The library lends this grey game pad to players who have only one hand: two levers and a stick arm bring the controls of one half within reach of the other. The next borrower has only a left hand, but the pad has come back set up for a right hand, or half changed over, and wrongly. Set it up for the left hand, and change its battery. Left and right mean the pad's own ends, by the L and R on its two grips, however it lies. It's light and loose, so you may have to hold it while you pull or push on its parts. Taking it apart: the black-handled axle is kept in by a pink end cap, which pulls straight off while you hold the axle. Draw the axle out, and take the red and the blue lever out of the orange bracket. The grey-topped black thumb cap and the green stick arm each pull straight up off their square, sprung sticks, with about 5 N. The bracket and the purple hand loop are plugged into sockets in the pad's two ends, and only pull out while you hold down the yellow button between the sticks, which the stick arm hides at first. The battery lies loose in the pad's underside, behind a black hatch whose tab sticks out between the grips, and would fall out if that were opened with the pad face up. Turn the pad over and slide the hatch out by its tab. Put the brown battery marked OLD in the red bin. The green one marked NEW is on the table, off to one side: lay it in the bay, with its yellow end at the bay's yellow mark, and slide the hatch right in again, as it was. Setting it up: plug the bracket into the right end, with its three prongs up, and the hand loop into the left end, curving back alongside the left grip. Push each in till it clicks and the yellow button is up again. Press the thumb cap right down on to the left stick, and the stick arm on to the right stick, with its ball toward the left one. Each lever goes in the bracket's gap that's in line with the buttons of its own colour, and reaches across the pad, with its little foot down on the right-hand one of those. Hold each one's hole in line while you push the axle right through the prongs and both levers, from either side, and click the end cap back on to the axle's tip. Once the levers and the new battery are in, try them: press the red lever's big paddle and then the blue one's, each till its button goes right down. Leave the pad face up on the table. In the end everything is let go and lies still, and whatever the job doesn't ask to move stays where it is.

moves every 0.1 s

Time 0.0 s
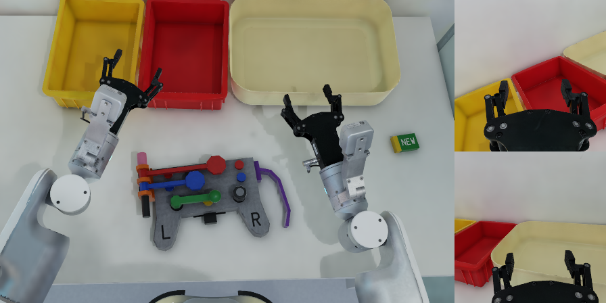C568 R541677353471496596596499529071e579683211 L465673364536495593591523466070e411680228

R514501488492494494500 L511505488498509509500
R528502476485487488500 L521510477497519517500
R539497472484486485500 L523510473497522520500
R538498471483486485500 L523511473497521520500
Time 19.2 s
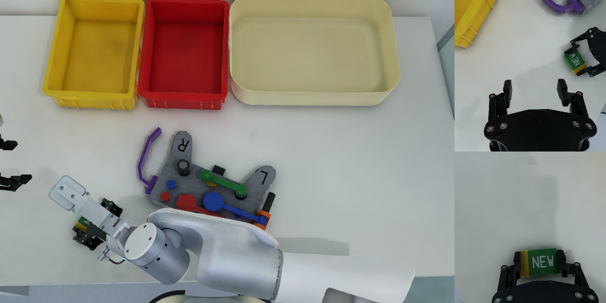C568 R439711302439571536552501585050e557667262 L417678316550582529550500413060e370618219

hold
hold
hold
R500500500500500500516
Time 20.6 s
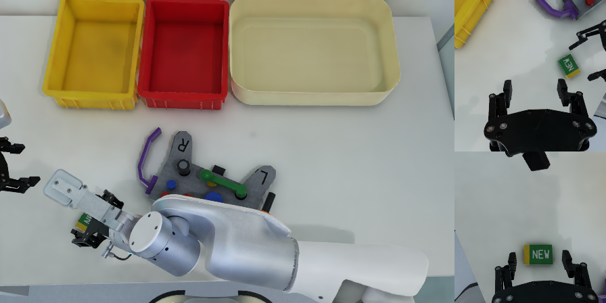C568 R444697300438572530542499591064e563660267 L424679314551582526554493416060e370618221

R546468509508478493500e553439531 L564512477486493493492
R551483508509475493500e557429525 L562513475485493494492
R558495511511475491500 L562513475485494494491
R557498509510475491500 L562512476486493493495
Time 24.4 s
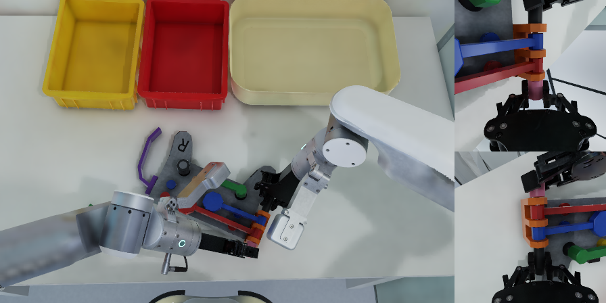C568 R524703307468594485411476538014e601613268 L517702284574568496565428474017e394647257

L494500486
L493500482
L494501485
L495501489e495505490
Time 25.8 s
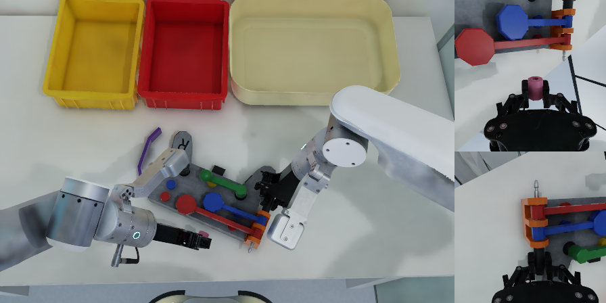C568 R524703307468594485411476538014e601613268 L495696287561579501576442469017e384637250

L445499537506498514490
L445499537507498514490e491488491
L444499535507499514490
L445498535506499513490
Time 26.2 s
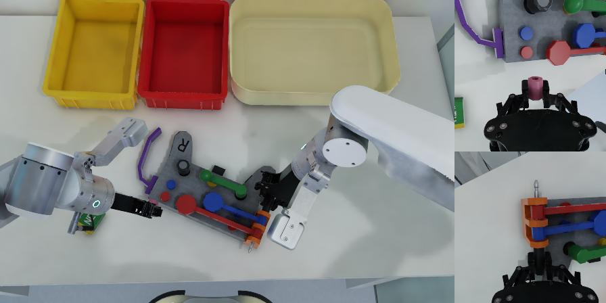C568 R524703307468594485411476538014e601613268 L469696303541591510587465466017e380631247

L444499536506498513490
L444499536506498514490
L445499534506499514490
L447507533506499513490
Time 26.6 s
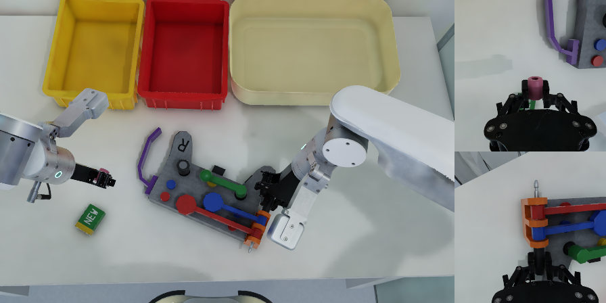C568 R524703307468594485411476538014e601613268 L445697318521596519593487464017e379628246

L450516531505498512490e500494502
L464529520503499508490e502497504
L476536512501500506490
L490530503499500503490
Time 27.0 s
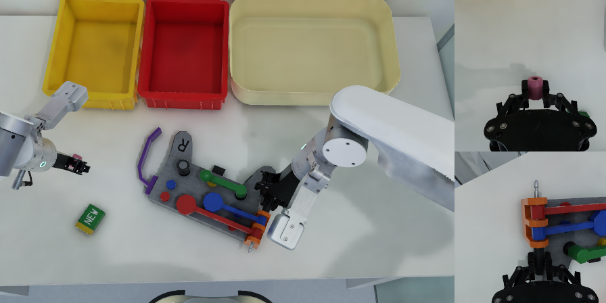C568 R524703307468594485411476538014e601613268 L431707326509597524594500465017e380628247

L498520499
L500511499
L500508498e500493503
L500505499e500492503
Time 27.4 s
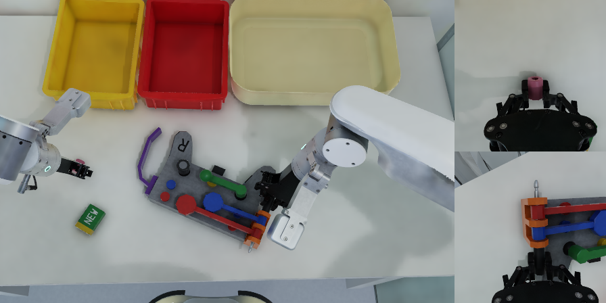C568 R524703307468594485411476538014e601613268 L431712326509597524594499465017e380629248

hold
hold
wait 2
L501500500500500500518
L500500500500500500518
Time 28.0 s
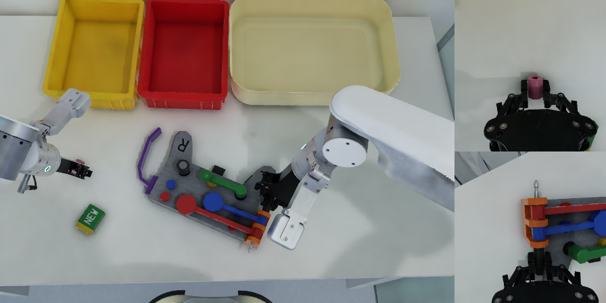C568 R524703307468594485411476538014e601613268 L431712326509597524594500465024e380628248

L500500500500500500515
hold
hold
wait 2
L506482498500503499500
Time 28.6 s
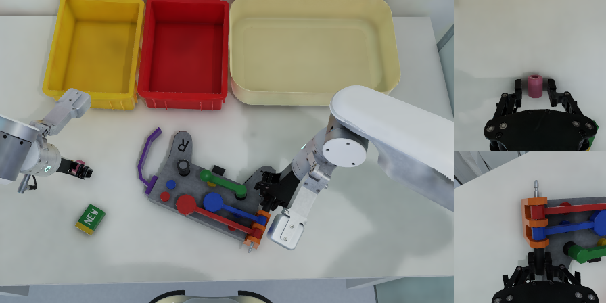C568 R524703307468594485411476538014e601613268 L432711325510597523593499464033e380627248

L511464497501507499500
L527469496503517497500
L542484490503525495500
L547493485502528494495e504489510
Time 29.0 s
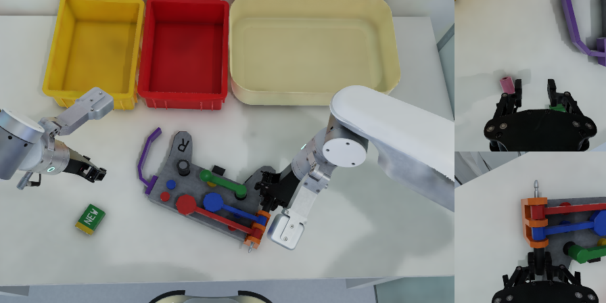C568 R524703307468594485411476538014e601613268 L442702323518596523583497444033e380625248

L547493485502528494495e506484513
L544494486502528496494
L546494486502528496500
L546494486502528495500
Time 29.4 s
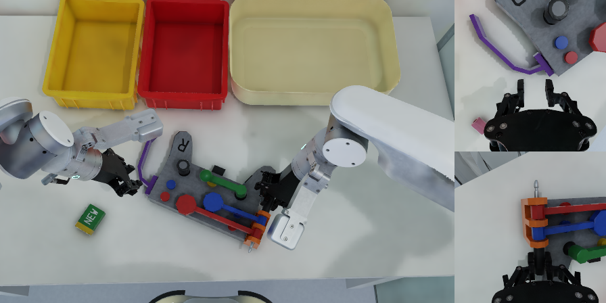C568 R524703307468594485411476538014e601613268 L464699316536592513547494412027e384619256

L545494486502528495500
L544494487502528496495
L544494487502528495495
L544494487502528495494
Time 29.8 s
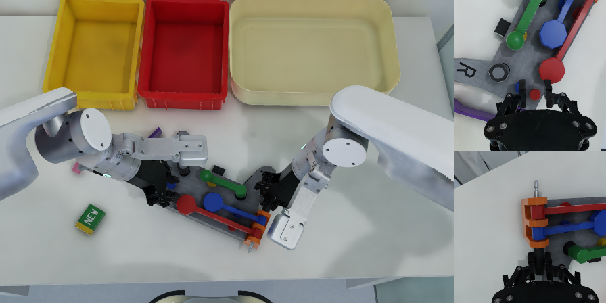C568 R524703307468594485411476538014e601613268 L483696310546589498506494400023e393616265

L544495487502527496500
L540495489502524496500
L534496491501522496500
L525497494501516497500
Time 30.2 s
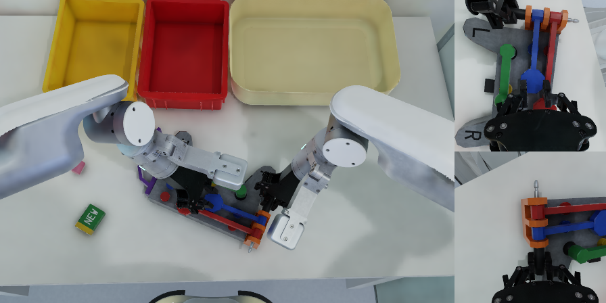C568 R524703307468594485411476538014e601613268 L498694306548586484474497404020e403615273

L519498495501511498500
L509499497501505499500
L503500500
hold
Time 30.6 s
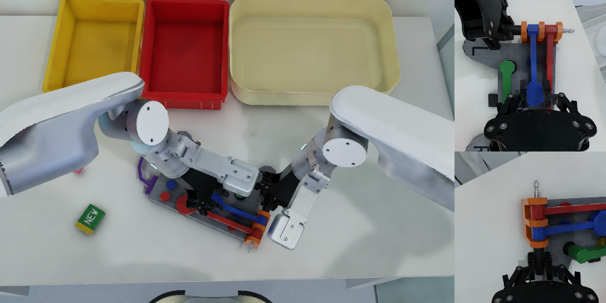C568 R524703307468594485411476538014e601613268 L502694305548586481465499406020e407615276

hold
L505509498
L510517496
L510518494
L508516495
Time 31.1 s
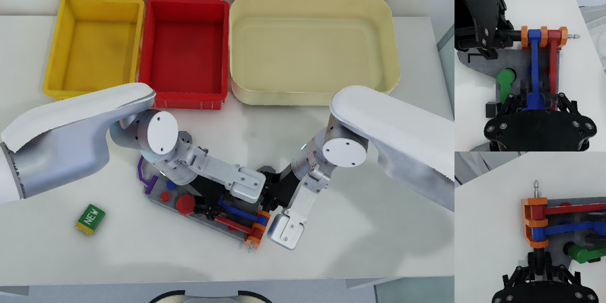C568 R524703307468594485411476538014e601613268 L506699304548586481465499406020e409618277

L506512497
L504509497500500501500
L502505499
L501503499
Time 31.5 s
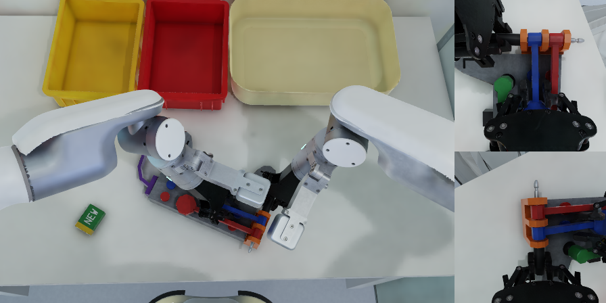C568 R524703307468594485411476538014e601612268 L507702303548586481465499406020e411619278

R502500506 L500502500500500501479
R505500511e495496504 L500501500500500501479
R506501514e494496505 L500500500500500500490
R507500516 L499500500500500500493
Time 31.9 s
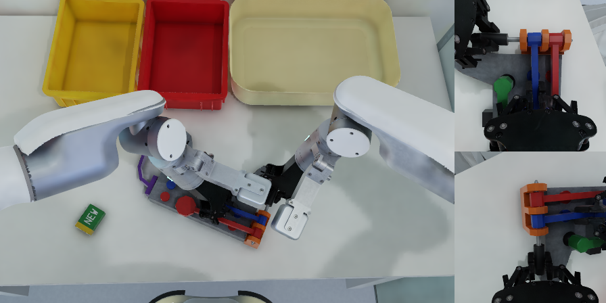C568 R526703311468594485411476538014e600612269 L508702303547586481465499406007e411619278

R508500519 L500500500500500500493
R509501521 L500500500500500500493
R510502522
R510502522
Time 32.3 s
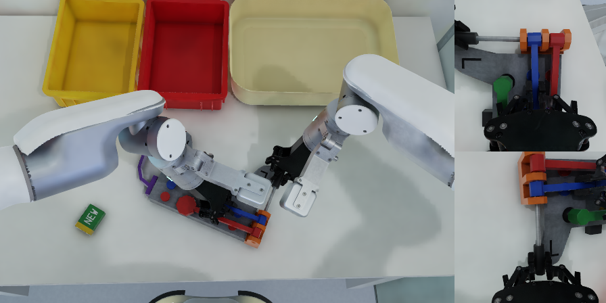C568 R530703321468594485411476538014e596612271 L507702303547586481465499406007e411619278

R509502519
R507502517
R505501513
R503501509
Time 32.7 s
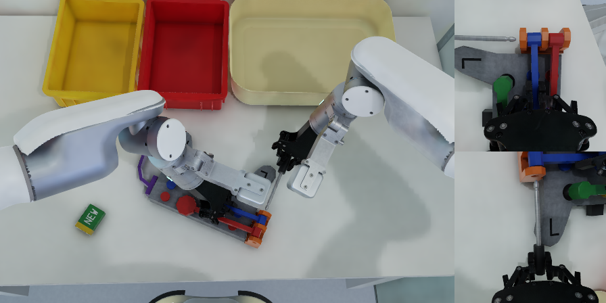C568 R533703327468594485411476538014e593613274 L507702303547586481465499406007e411619278

R501502504
hold
R499501498
R499501498
R499501498
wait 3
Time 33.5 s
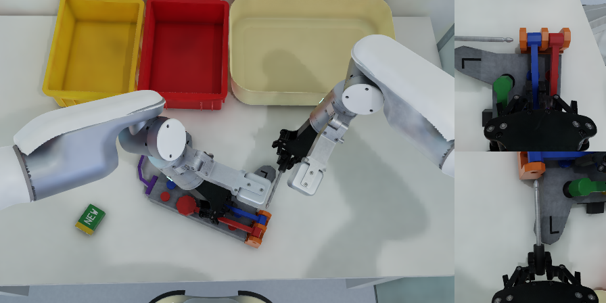C568 R533703328468594485411476538014e593614274 L507702303547586481465499406007e411619278

hold
R506492506499507499490 L500492500
R512484512498515498490 L500484500
R516490515498523497490 L491477497500498499493
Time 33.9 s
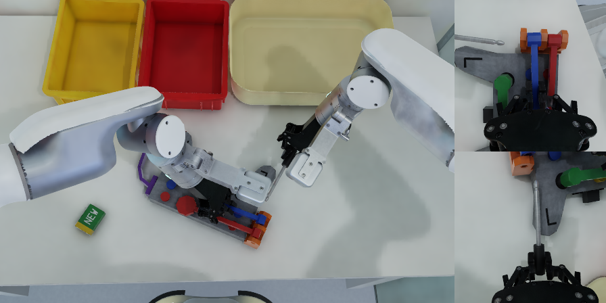C568 R536700330468594487418479552014e594612273 L506699302547586481465498406007e408618276

R518500513497527496490 L481475493500497498493
R518506508495528496490 L461490487500494498493
R518506509496528496490e505494496 L447505482500492497493
R518507508496528496490e504494497 L440513479500490498493
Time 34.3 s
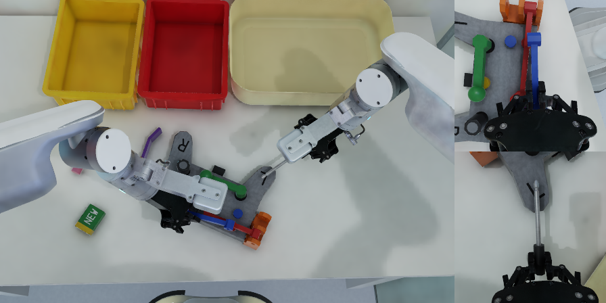C568 R542702335469595494446487583014e597611271 L489696297551585486475500403007e392616264

R519506509496528495490 L441513477499490498493
R518506510496528496490 L441513477499491497493e457510440
R517505510496528496490 L441514478500491497493e463510436
R518507509496527496490 L442512478499490497493
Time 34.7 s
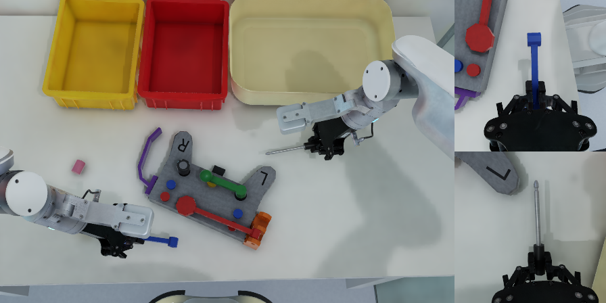C568 R549705338474597500484496599014e598611271 L464702288556583494487501401007e375619240

R517508508497526496490 L441512478499490497493
R515509507497523497490 L448514480499491497493
R512509506497519498490 L455516483499492498493
R508511505498512498490 L473515490500495499493
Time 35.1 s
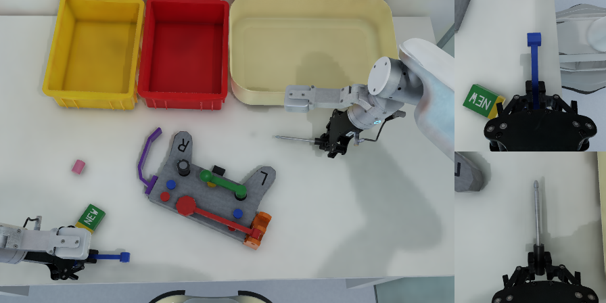C568 R555709341479598503515500599014e598613271 L444707281559581500499501400007e370618220

R503513502500505499490 L489514496
R500510501 L498510499
R500507500 L499508500
R501503501 L500504500
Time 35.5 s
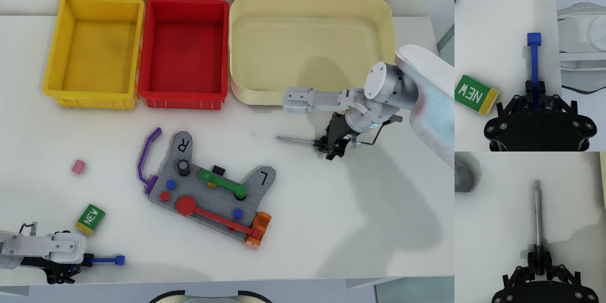C568 R556712341480598504518500598014e597615271 L442711280559580500500501400007e370619219

hold
hold
hold
R500500501500500500515 L501501500500500500515
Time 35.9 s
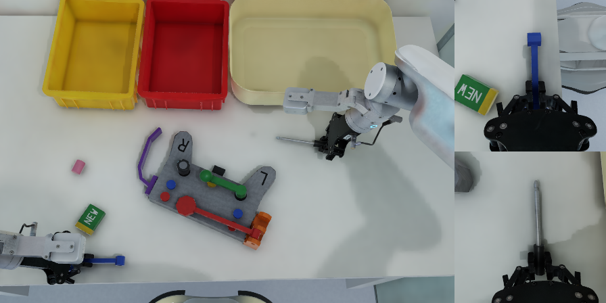C568 R556712341480598504518500598015e597615271 L442711280559581500500501400008e370619219

R500500501500500500515 L501501500500500500515
R500500500500500500512 L500500500500500500512
hold
hold
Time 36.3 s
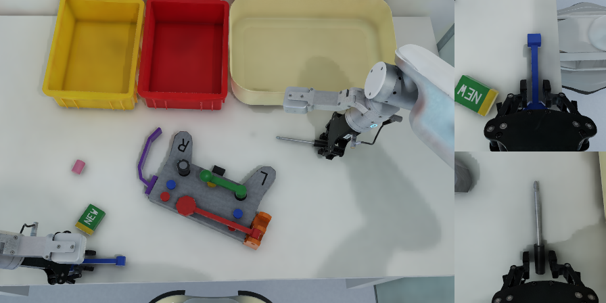C568 R556712342480598504518500598027e597615271 L443711280559580500500501400021e370619220

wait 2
R500489500 L507482503500501500500
R499477500 L514464505500502500500
R501475502 L537468516501507499500
R501480503 L555483521501511499500
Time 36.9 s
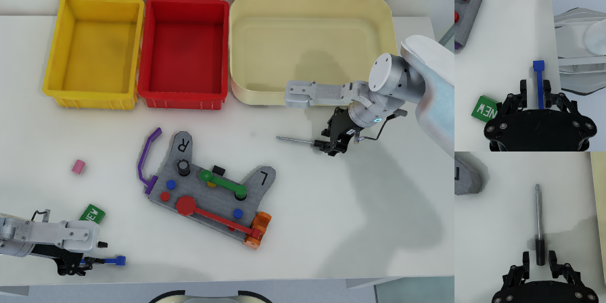C568 R555705341479598503518501598027e598612270 L453702283559580495493499400021e372618226

R501490502 L563490522501513499500
R501496502 L562491523501512499500
R501498501 L562491523501512499500
R501498501 L562491522501512499500e538511558
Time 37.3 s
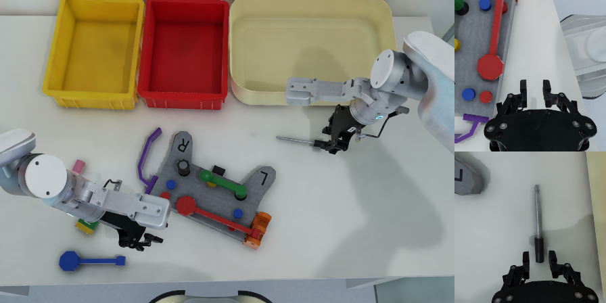C568 R555704341479598503518500598027e598611270 L479698292559580485476500403021e382620253

R501498501 L557491520500511499500e539513549
L553492518500510499500
L539495514500507499500
L528496510500505499500
